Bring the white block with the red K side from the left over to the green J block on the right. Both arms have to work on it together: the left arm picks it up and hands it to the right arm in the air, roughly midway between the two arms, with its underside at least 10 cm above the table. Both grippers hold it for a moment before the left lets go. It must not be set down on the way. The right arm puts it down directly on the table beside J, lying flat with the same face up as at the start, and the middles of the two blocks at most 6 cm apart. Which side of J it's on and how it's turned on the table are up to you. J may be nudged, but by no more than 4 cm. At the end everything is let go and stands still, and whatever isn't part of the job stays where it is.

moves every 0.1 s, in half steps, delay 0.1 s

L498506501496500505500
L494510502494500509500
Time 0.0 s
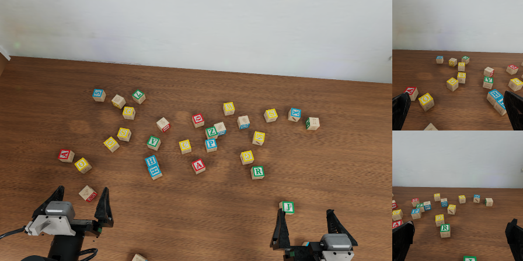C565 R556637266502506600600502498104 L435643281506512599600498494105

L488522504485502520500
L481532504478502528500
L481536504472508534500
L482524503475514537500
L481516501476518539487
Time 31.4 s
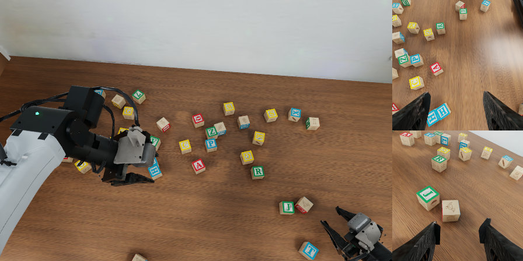C565 R583666268452542577579483558053 L474636289573568491489499401061

hold
hold
hold
hold
hold
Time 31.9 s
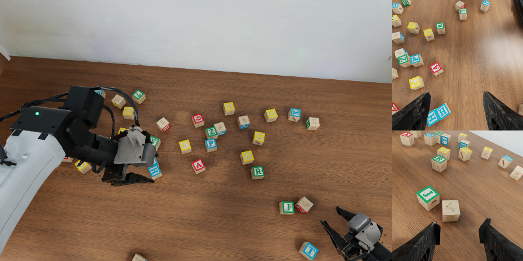C565 R583666268452542577579483558053 L474636289573568491489499401061

done
